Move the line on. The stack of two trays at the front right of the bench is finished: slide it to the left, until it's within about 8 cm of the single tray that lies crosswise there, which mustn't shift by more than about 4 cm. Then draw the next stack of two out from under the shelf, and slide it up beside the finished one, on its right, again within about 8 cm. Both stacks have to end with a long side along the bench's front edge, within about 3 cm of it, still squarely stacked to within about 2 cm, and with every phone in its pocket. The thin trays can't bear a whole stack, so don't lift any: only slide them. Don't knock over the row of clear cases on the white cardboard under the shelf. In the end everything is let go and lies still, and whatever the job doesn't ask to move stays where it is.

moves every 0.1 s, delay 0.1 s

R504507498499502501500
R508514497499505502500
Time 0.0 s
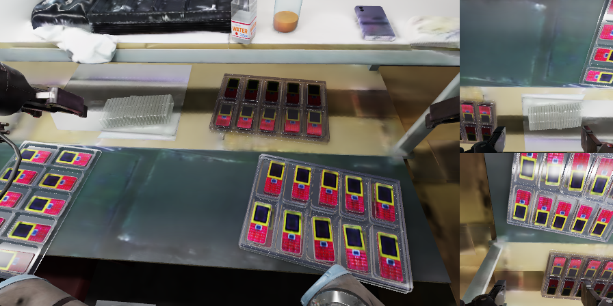C556 R593586323502588547400498506088 L413586336503588548400500506088

R519534492496514506500
R529551488493523509500
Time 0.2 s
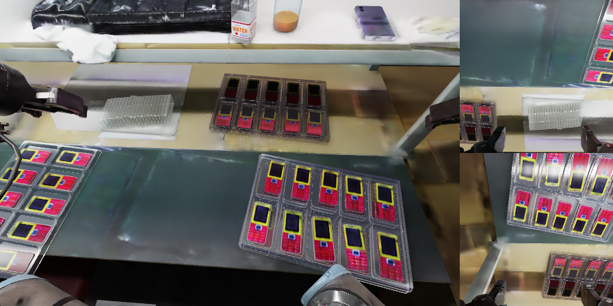C556 R594587323502589546400498508088 L413586336503588548400500506088

R536567484490533513500
R541577482487541517500
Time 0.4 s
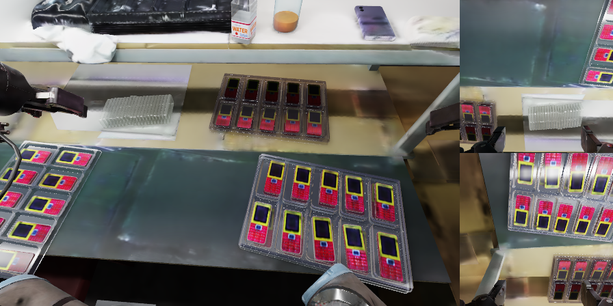C556 R597592322502590544401495516088 L413586336503588548400500506088

R541581482486547519500
R540582482485551521500
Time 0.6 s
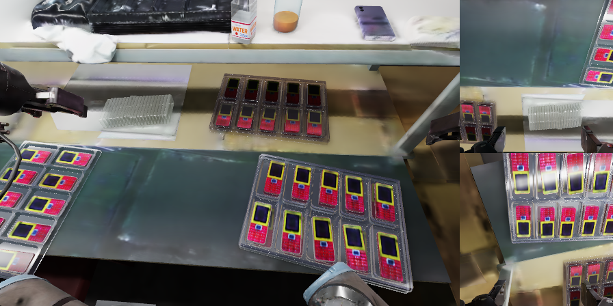C556 R602601320503592539406489532088 L413586336503588548400500506088

R538580484484552521500
R535579485484553521500
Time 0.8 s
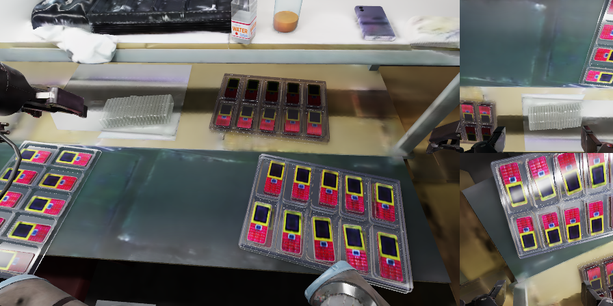C556 R607611318502595533416484552088 L413586336503588548400500506088

R533578486484553521500
R531578487484554521500
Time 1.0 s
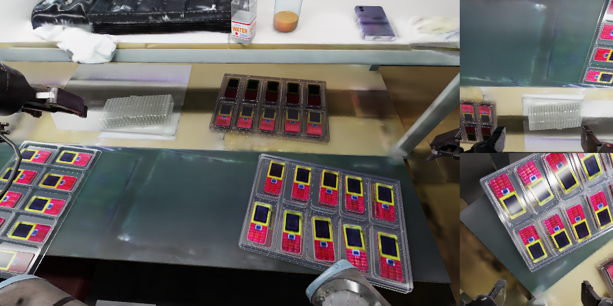C556 R611621316500597526431481570088 L413586336503588548400500506088

R530580488483554522500
R529582489483554522500
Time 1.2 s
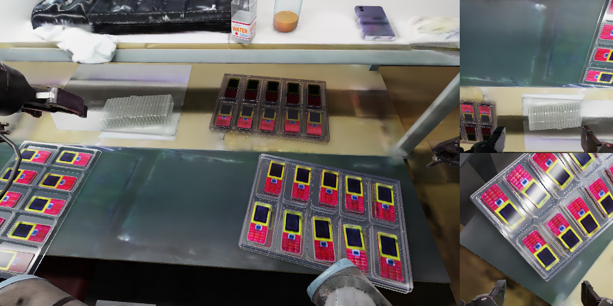C556 R615630315497598520450481585088 L413586336503588548400500506088

R528589490483553522500
R527594492484553522500
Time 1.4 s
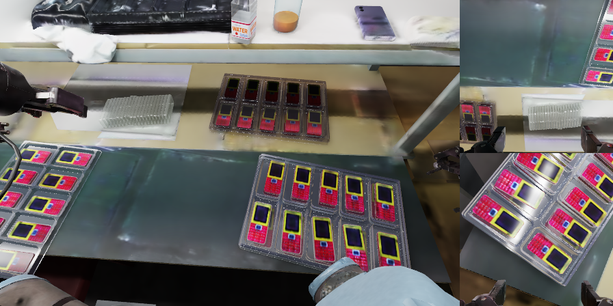C556 R619640313491599514472484595088 L413586336503588548400500506088

R524597494485548519500
R521598496487542517500
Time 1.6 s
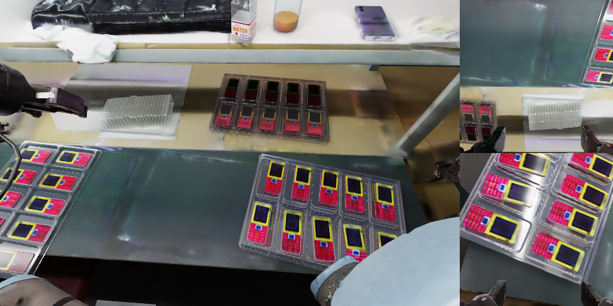C556 R623651312485598510495489599088 L413586336503588548400500506088

R515583498491530512500
R510567499494519508500
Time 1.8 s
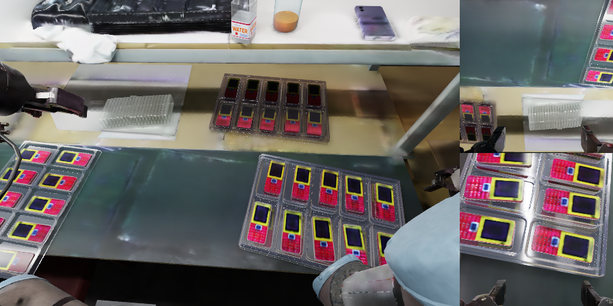C556 R625662312479598508514495599088 L413586336503588548400500506088

R506544500497511504500
R503527500498505502500
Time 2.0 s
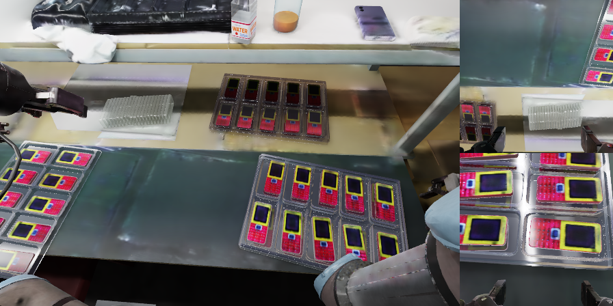C556 R627671312476597507523499597088 L413586336503588548400500506088

R501514500499503501500
R500507500
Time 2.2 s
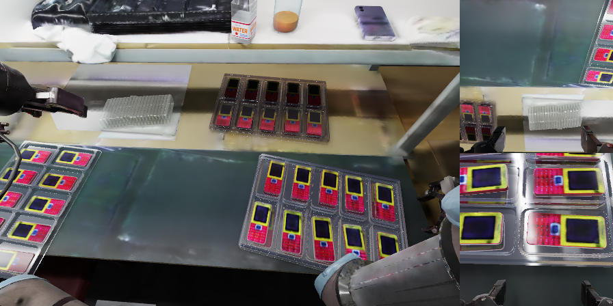C556 R627675312475597507526500597088 L413586336503588548400500506088

R500503500
hold
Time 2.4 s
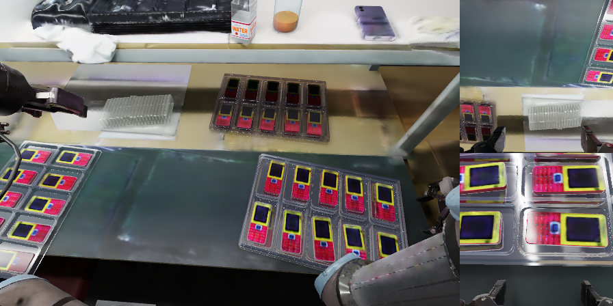C556 R627676312475597507527500596088 L413586336503588548400500506088

hold
hold
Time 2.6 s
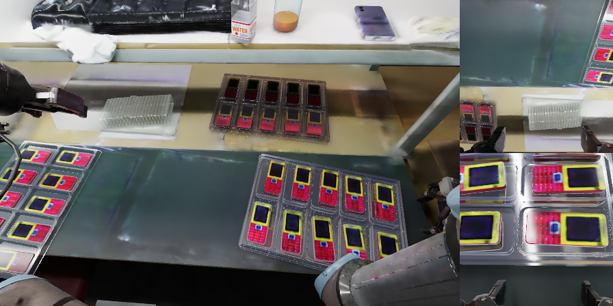C556 R627676312475597507527500596088 L413586336503588548400500506088

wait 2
R499506500
R499512500
R497524500
R496534500
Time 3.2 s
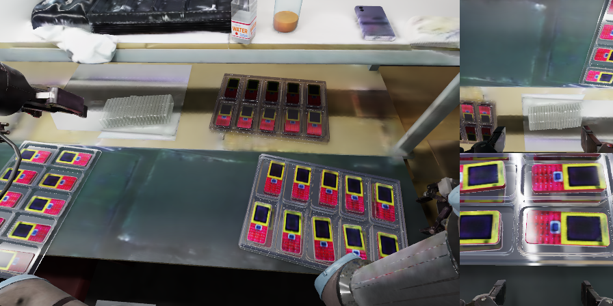C556 R627678312475597507527500596088 L413586336503588548400500506088

R492536501
R489534502
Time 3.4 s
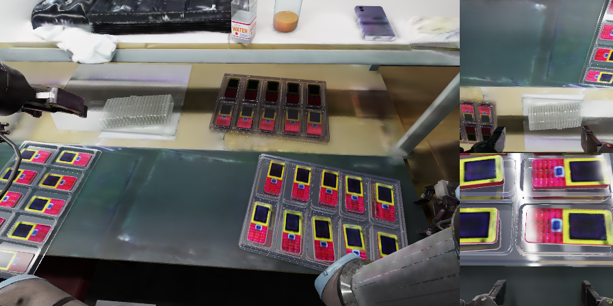C556 R627681312475597507527500596088 L413586336503588548400500506088

R486524503
R483516503
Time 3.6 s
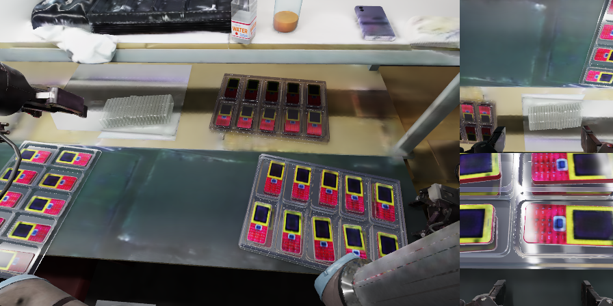C556 R626685312475597507527500596088 L413586336503588548400500506088

R482508504
R481504504
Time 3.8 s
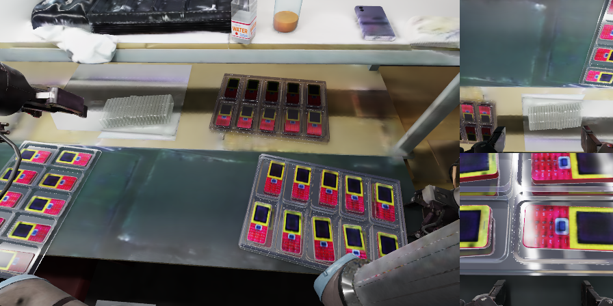C556 R624688312475597507527500596088 L413586336503588548400500506088

R480502507
R479500510500498500500
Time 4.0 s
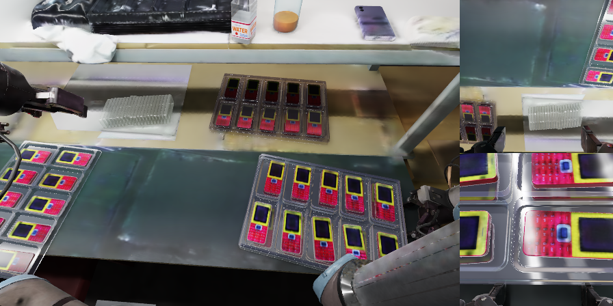C556 R622688313475597507527500596088 L413586336503588548400500506088

R474500513500497500500
R472500515500495500500
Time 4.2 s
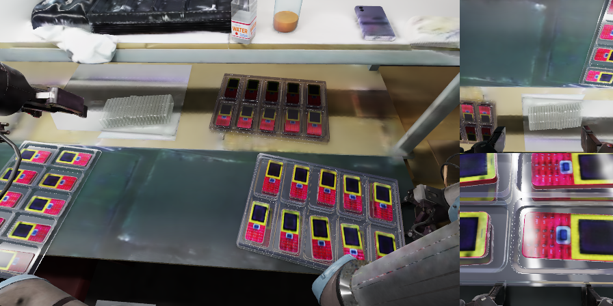C556 R620689314475597507527500596088 L413586336503588548400500506088

R470500516500495500500
R469500516500494500500
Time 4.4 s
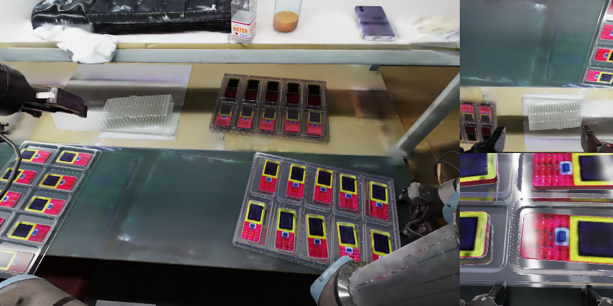C556 R617689315475597506525500597088 L413586336503588548400500506088

R469500515500494501500
R468500515500494501500
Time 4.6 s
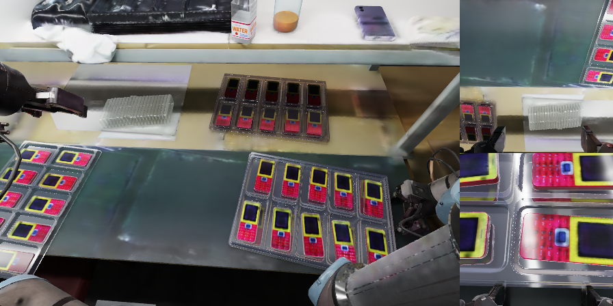C556 R613689317475597506523500597088 L413586336503588548400500506088

R468500514500494501500
R467500514500494501500
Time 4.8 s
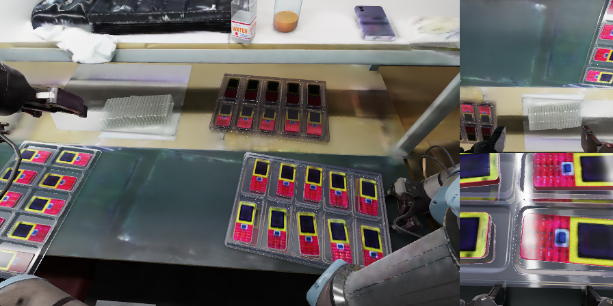C556 R610688319475597505521500598088 L413586336503588548400500506088

R467500514500494500500
R467500513500495500500
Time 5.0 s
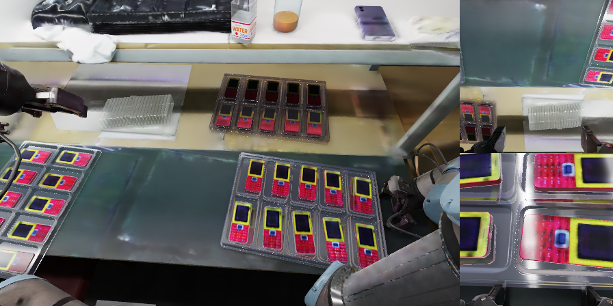C556 R606688321475597504519500598088 L413586336503588548400500506088

R467500512500495500500
R467500511500495500500
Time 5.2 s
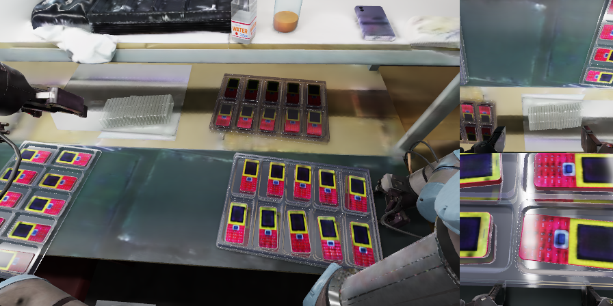C556 R602688322475597504516500599088 L413586336503588548400500506088

R466500510500495501500
R466500509500495501500
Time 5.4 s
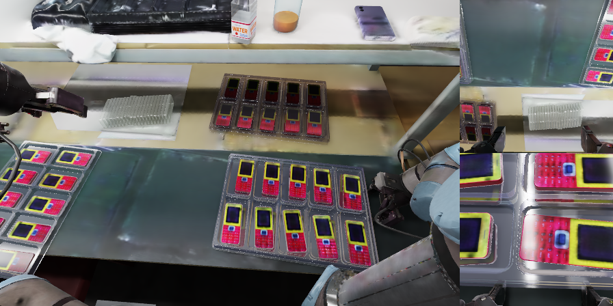C556 R599688324475597503515500599088 L413586336503588548400500506088

R466500509500495501500
R466500508500495500500
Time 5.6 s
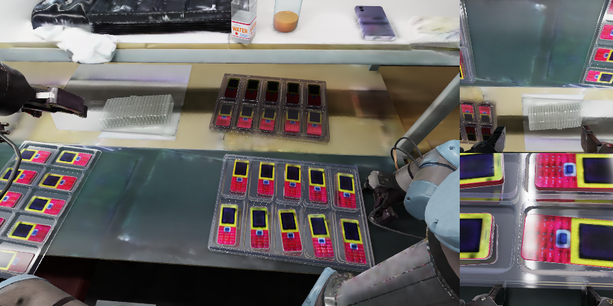C556 R595688325475597503513500599088 L413586336503588548400500506087

R465500507500495500500
R465500506500495500500
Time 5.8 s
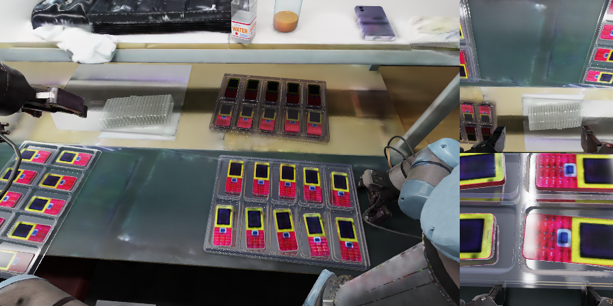C556 R591688326474597503511500599088 L413586336503588548400500506087

R465500505500496500500
R465500505500496500500
